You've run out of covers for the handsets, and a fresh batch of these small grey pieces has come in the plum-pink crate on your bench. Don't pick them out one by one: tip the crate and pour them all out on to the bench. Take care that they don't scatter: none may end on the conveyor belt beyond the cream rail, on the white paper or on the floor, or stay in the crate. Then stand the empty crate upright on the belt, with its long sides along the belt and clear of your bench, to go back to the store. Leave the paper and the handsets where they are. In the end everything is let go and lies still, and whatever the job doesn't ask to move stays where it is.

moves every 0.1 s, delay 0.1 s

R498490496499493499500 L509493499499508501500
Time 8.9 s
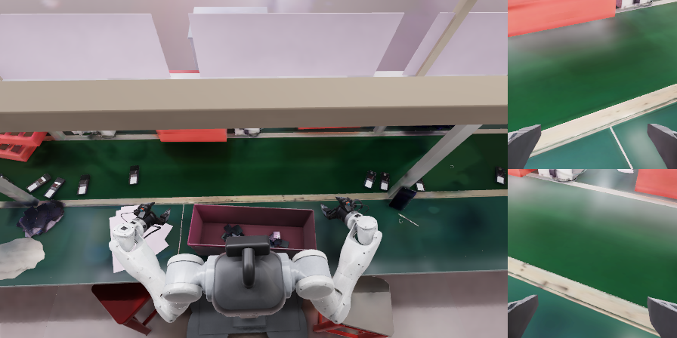C560 R594796384462557573589499546080e585784273 L398796373529558576593501464080e427787271

R496480493498486497500 L519485497498516503500
R498475492498485495500 L521483497498518504500e462482493
R496476492497484495500e543468496 L522483497498518504500e460478493
R494478492497484495500e544463495 L522487495496519505500
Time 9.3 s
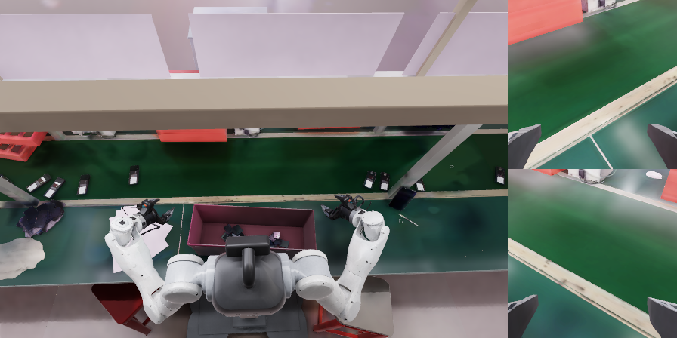C560 R591786380449560562576497565080e595777274 L407788372544562565581504441080e415781270

R494482490496484493500 L523485496497519504500
R491482490496484495500 L523484497497518504500
R490480491497484496500 L524485496497519504500e463467504
R488481492498484495500e529464504 L525485496497519504500
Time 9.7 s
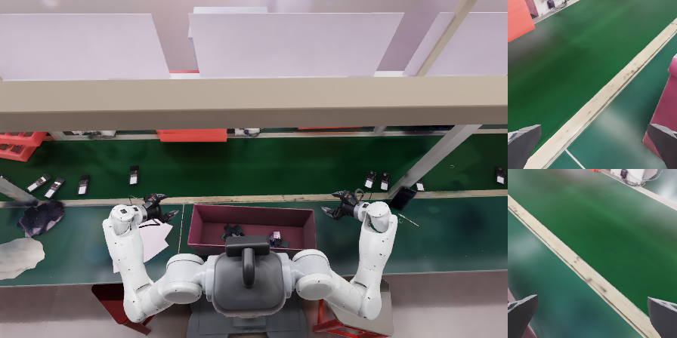C560 R588779376441565548561497579080e606766276 L417782372556565551564505423080e403772271

R486481493498484495500e528460504 L523487496497518505500
R489491492496487495500 L519488498498514503500e476470510
R492494495497491497500 L513491499498510502500e481473507
R492494496498493498500 L510495498498508502500
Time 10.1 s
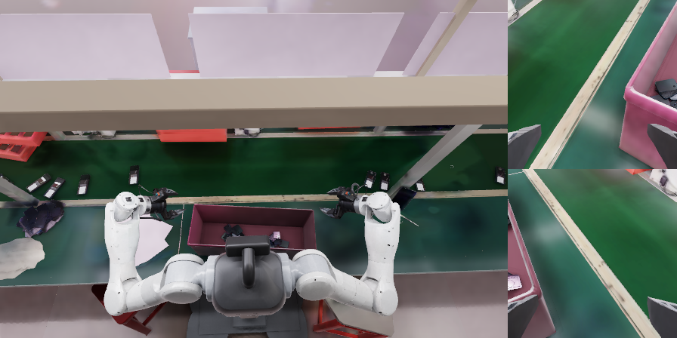C560 R582774373437569535545496589080e614755278 L425777371563569536546504411080e393760275

R492492497499493498500e512475500 L511494499499508502500
R493493497500494498500e512472498 L509494499500507502500e487477505
R494499494497494497500 L509493499500507502500e486471504
R491499494497493498500 L509496497498507502500
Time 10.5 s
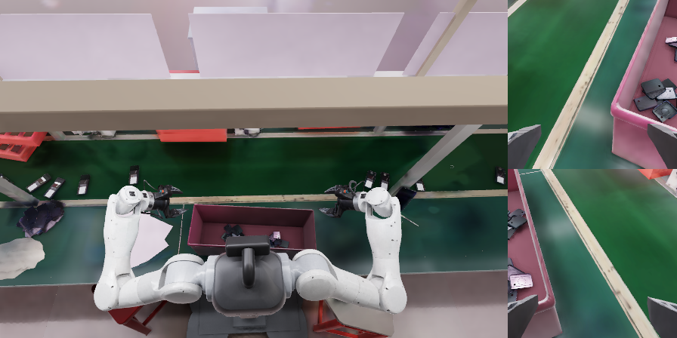C560 R579770372435571529537496593080e618748279 L430773370564571528536505407080e388751277

R491495496499492498500 L511495498498508502500
R491494496499492498500e508477504 L511492500499508502500e489467510
R492494497499494498500e508476503 L509493500499507502500e489464507
R492500495497494497500 L508497498498506503500
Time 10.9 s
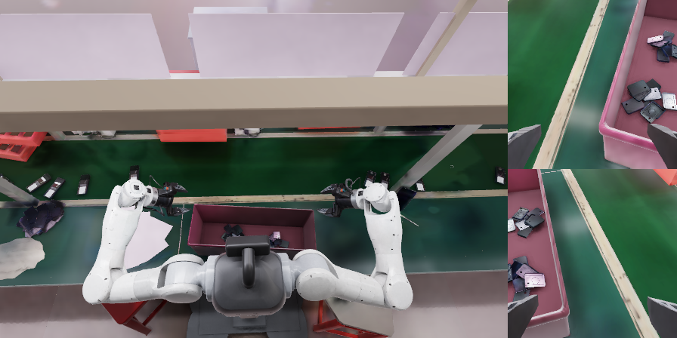C560 R576768370434572522527496596080e620742281 L434771370566573519525503403080e383740281

R490499495498494498500 L509495499499507502500
R490497496499494498500 L509493499500507501500
R491497497499494499500e504484506 L507495500500505502500
R492496497499494499500e504483505 L506496500499505502500e500436508
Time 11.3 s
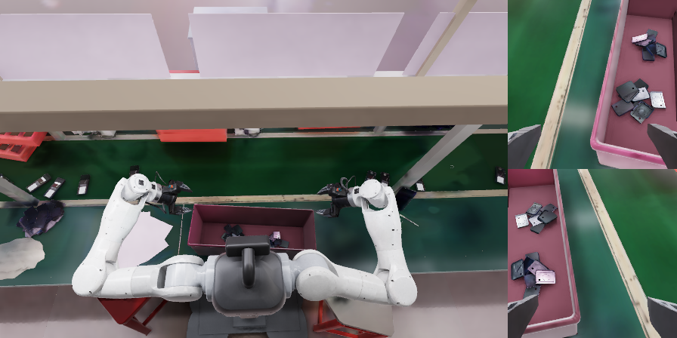C560 R572766369434573516519497598080e621737283 L439769370566574513516503401080e381725284

R494501496497495498500 L505496499499505502500e503442510
R496501497498497499500 L504502498498504503500
R496499499499497499500 L504501498498503501500
R495498498499497499500 L505498500499503501500
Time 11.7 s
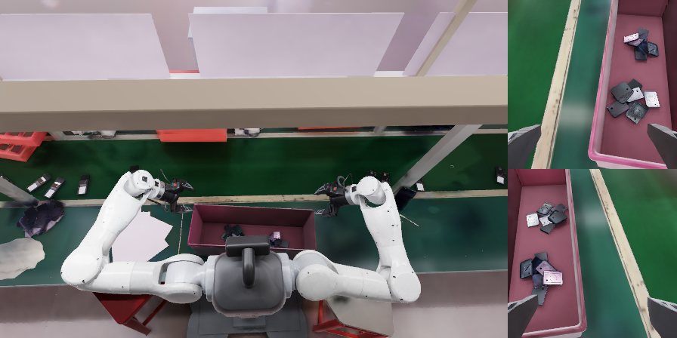C560 R570766368435575510514498599080e622733285 L441767369566575508510502401080e382709287

R495498498500497499500 L504498500500503501500
R495499498500497500500 L504497499500503501500
R495498498499497500500e501490503 L504498500499503501500
R495499499e501489503 L504498500
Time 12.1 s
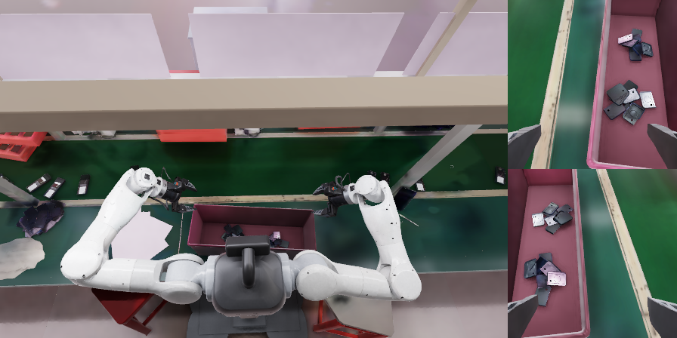C560 R568764367434575508510498599080e622732286 L443766369565576504506501400080e383705290

R496503498498498499500 L503499500500502500500
R496502497499497499500 L503498500500503500500
R496499498500497499500 L503498500
R496499498 L503498500500502501500
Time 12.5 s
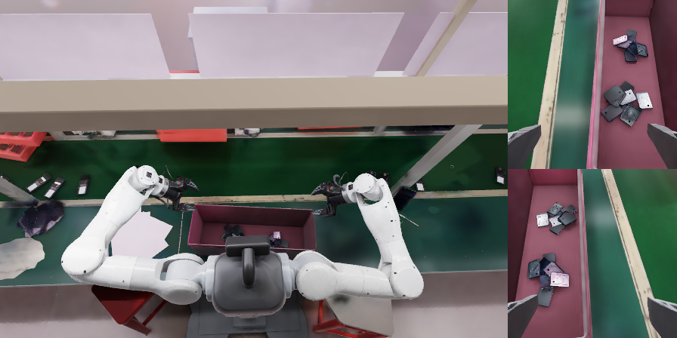C560 R567764366435576506508499600080e623729287 L444765369565576502503501400080e384702292

R495499498499498499500 L504498499500503501500
R495499498499497499500 L504497499
R495498499500497499500 L504498500499502500500
R496498499500497500500 L504498499499503500500e505489507
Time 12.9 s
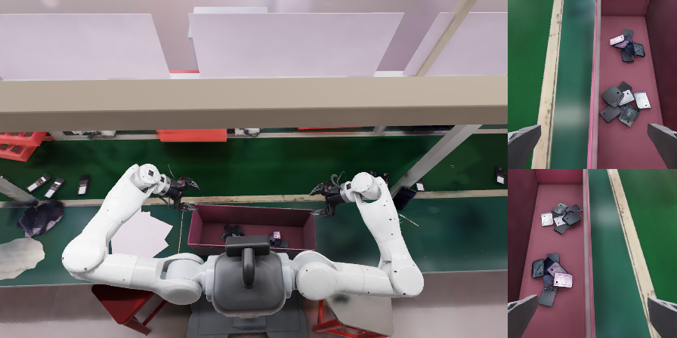C560 R565764366436577503505500600080e623728288 L446764369565576500499500400080e385700293

R496499499 L502499500
hold
hold
hold
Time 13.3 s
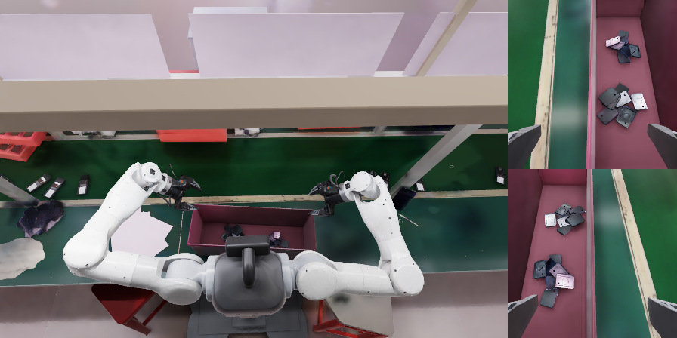C560 R565764365435576502503500600080e623728289 L447764369565576498497500400080e386698295

hold
R496505500500500500473 L504504500500500500471
R493509501500500500472 L508509500500500500471
R491511500499500500485 L511511498500501500484
R490512500 L511512498
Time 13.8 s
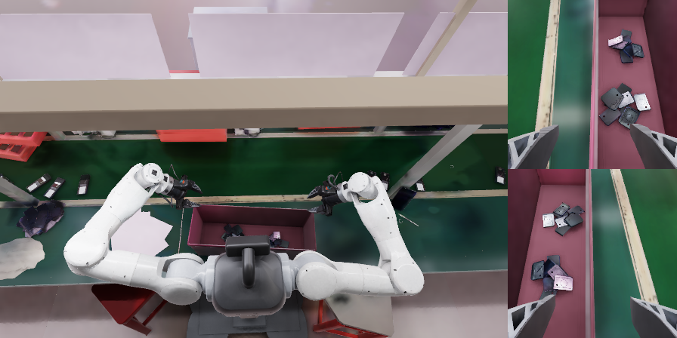C560 R562766366435576503503499600053e623728289 L449766369564576499498501400052e386697296

R490512500 L510512498
R491512499 L510511497
R491511500 L511511497
R492510500 L510509498
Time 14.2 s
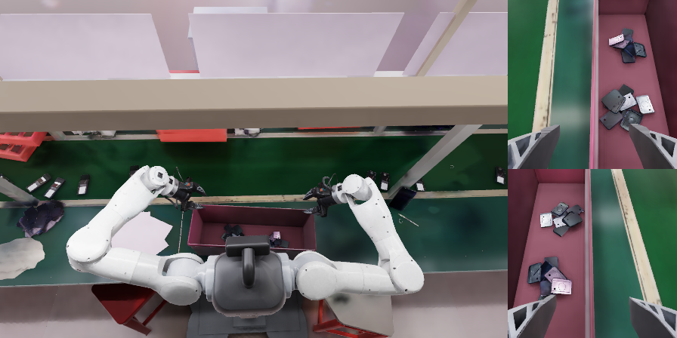C560 R559771366435576503504500600053e623727290 L453771369564576499498501400052e387697299

R492510499 L509509498
R491511499 L510510498
R490511500 L511511497
R490511500 L511511497
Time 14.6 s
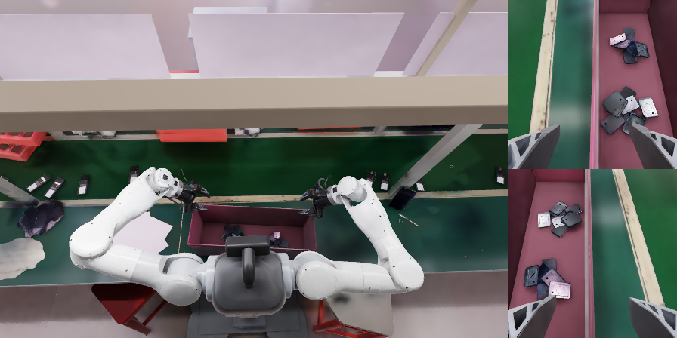C560 R555775367435576503504500600053e623726291 L456775370564577499498501400052e388697301

R490512499 L510511498
R490512499 L510512498
R491511499 L510511497
R492510499 L509509497
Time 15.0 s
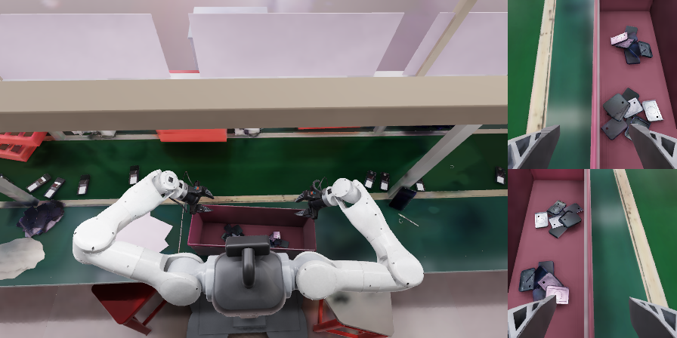C560 R551780367435576503504500600053e623725293 L460780370564577499498501400052e389696305

R492509499 L509508497
R493508499 L508508498
R493508499 L508508497
R494507499 L507507498
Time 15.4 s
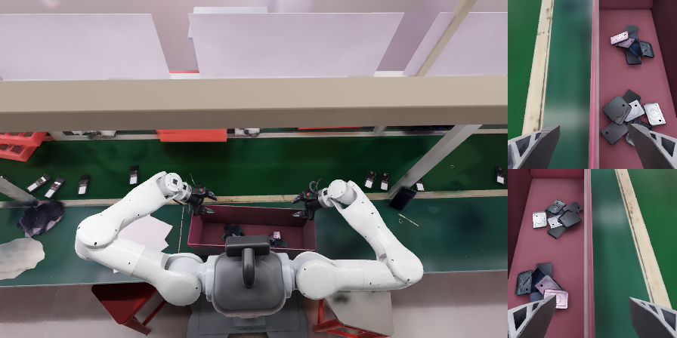C560 R549783367435576503504500600053e623725295 L463783369564577499498501400052e390696307

R494507499 L507506498
R495506499 L506505498
R495505498 L505504497
R496505499 L505504498
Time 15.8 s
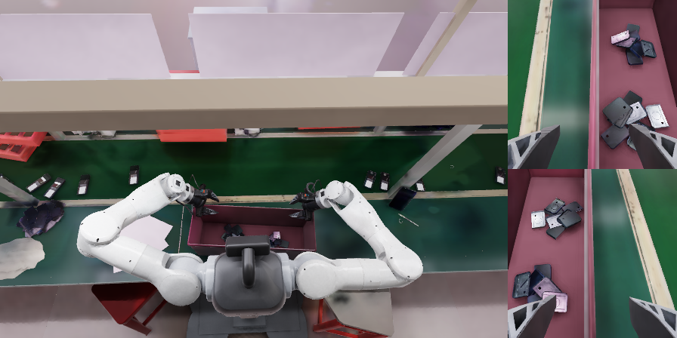C560 R547785367436576502504500600053e623724296 L465785369564577499498501400052e390697309

R496505499 L505504498
R497504499 L505503498
R497504499 L505503498
R496504499 L504503499
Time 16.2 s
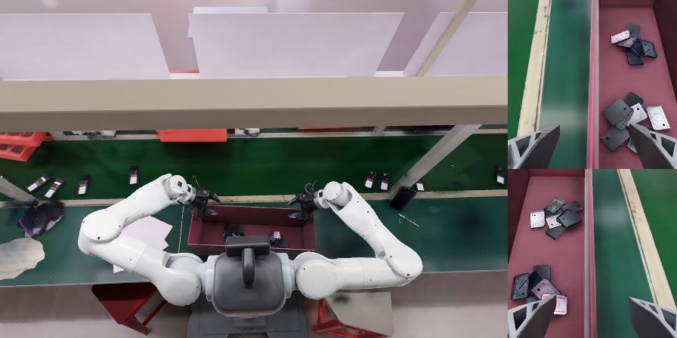C560 R546787367436576502504500600053e623723297 L466787369564577499498501400052e391697311

R496504499 L504503498
R496504499 L504503499
R497504499 L504503498
R497504499 L504503498
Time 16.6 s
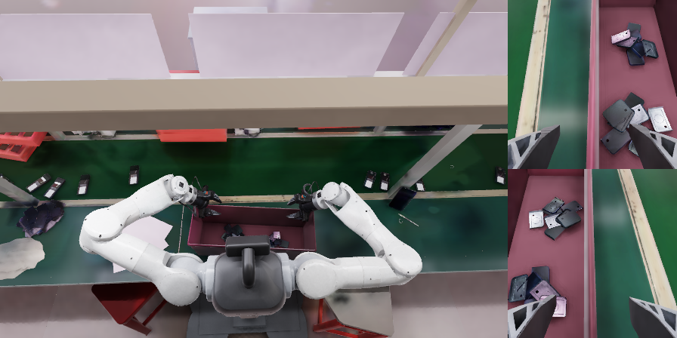C560 R544788367436576502503500600053e622723298 L467788369564577499498501400052e391697312

R497504499 L505503498
R496504499 L505503498
R497503499 L504503498
R498502499 L503501499
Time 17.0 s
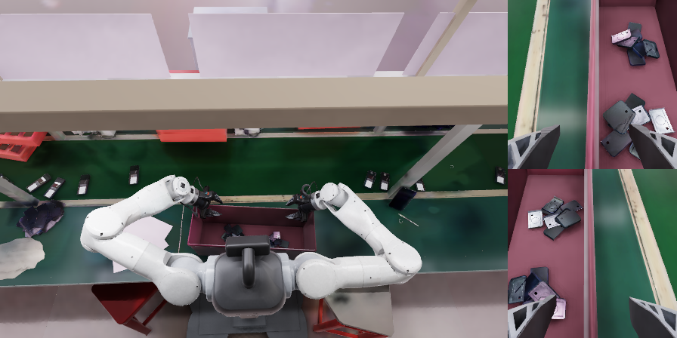C560 R543790367436576502503500600053e622723299 L468790369564577499498501400052e392697313

L502500499
Le498504499
Le497504499
hold
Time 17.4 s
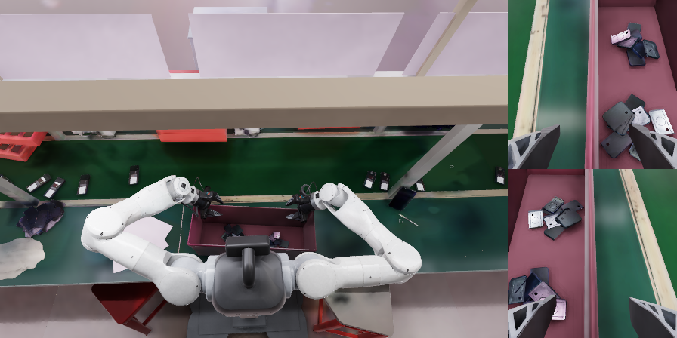C560 R543790367436576502503500600053e622723299 L469790369565576499497501400052e392698313

hold
hold
R500500500500499500460 L500500499499500501460
R500500500500499500460 L500500499500500500460
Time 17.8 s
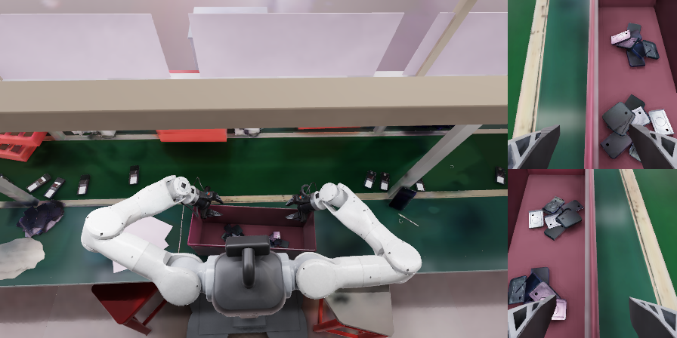C560 R543790367435576502503500600039e622723299 L469790369564577498497500400037e392698313

R501500500500500499462 L500500500500500500463
R501500500500500499481 L500500500500500500481
R501500501500500500491 L500500499500500500491
R501500501500500500491 L500500499500500500491
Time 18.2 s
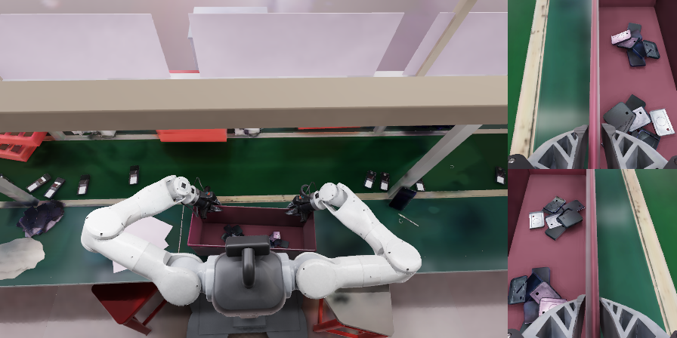C560 R543790367436576501502500600010e622722299 L469790369564577499497500400010e391698313

R500500501500500500491 L500501499500500500491
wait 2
R500487502504500500491 L500487501503500500490
R500474504508500499491 L500474503507500500490
R499462509513500500491 L499463508513499499491
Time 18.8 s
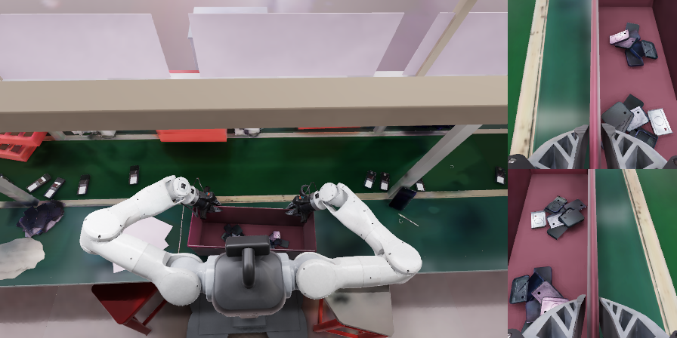C560 R543786367436577505502496600010e623723297 L469785369564577502498505400009e390698308

R497458510515500500491 L497459507515499499491
R495464511517499500491 L495465507517499499491
R494472512519499500491 L494473508518498499491
R493478512518498500491 L493479507518498499491
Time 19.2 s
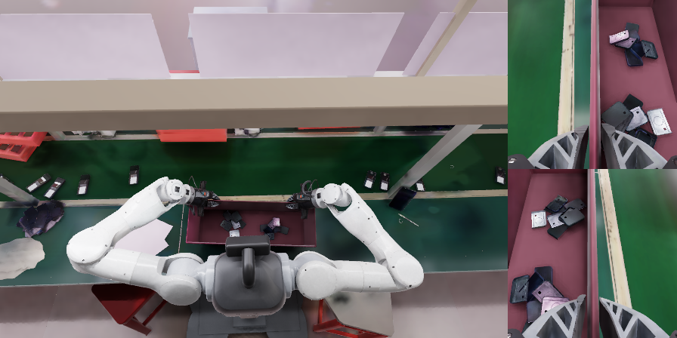C560 R541773371437574521500473596010e623727291 L466772372564574521499528404009e384705294

R492480512518498500491 L492480506518498499491e486565464
R495487507511499501491 L495487504510499499491e493547479
R499493503504500501491 L500492503503499498491
R500497501 L500497501
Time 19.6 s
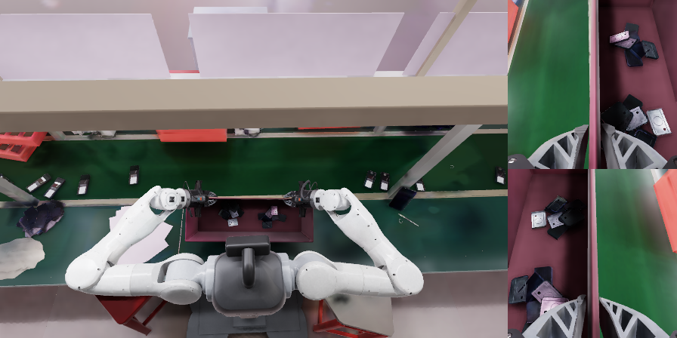C560 R539768374436570531498459591010e623729288 L464768373564570533501542409009e381720285

R500497501
R500497501
R500497501
R500498501
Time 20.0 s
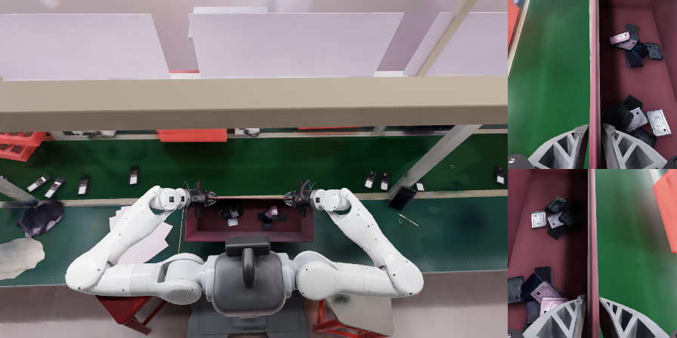C560 R539768374435570531499458591010e623729288 L464768373564570533501542409009e381722284

hold
hold
R496494505508499500491 L496495502508499500491
R492490509516498500491 L492491504516498500491
R493491510519499500491 L494490504518497498491
